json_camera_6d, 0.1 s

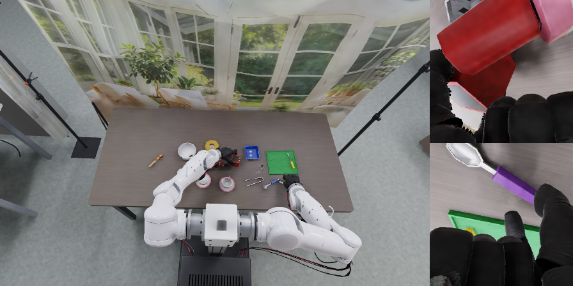R 441 247 1455, -39 28 88, -43 78 -45, 26, tips 10 -123 195, 13 -163 191, -3 -123 118, 10 -123 107, 24 -121 99. L 114 108 1513, 62 64 46, 21 -70 69, 51, tips -35 107 201, -30 172 200, -28 122 116, -12 121 111, 6 120 103. Camera 1408, 2 -49 -87
{"right": {"position": [0.441, 0.247, 1.455], "rotation": [0.811, 0.555, 0.186, -0.433, 0.782, -0.447], "gripper": 0.026, "thumb": [0.010, -0.123, 0.195], "index": [0.013, -0.163, 0.191], "middle": [-0.003, -0.123, 0.118], "ring": [0.010, -0.123, 0.107], "little": [0.024, -0.121, 0.099]}, "left": {"position": [0.114, 0.108, 1.513], "rotation": [-0.754, 0.334, 0.566, 0.208, -0.696, 0.687], "gripper": 0.051, "thumb": [-0.035, 0.107, 0.201], "index": [-0.030, 0.172, 0.200], "middle": [-0.028, 0.122, 0.116], "ring": [-0.012, 0.121, 0.111], "little": [0.006, 0.120, 0.103]}}

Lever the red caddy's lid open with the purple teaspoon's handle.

{"right": {"position": [0.440, 0.251, 1.462], "rotation": [0.808, 0.558, 0.188, -0.434, 0.780, -0.450], "gripper": 0.028, "thumb": [0.011, -0.124, 0.195], "index": [0.013, -0.163, 0.191], "middle": [-0.003, -0.123, 0.118], "ring": [0.010, -0.123, 0.107], "little": [0.024, -0.121, 0.099]}, "left": {"position": [0.114, 0.108, 1.513], "rotation": [-0.754, 0.333, 0.566, 0.208, -0.696, 0.687], "gripper": 0.006, "thumb": [-0.035, 0.107, 0.201], "index": [-0.030, 0.172, 0.200], "middle": [-0.028, 0.122, 0.116], "ring": [-0.012, 0.121, 0.111], "little": [0.006, 0.120, 0.103]}}
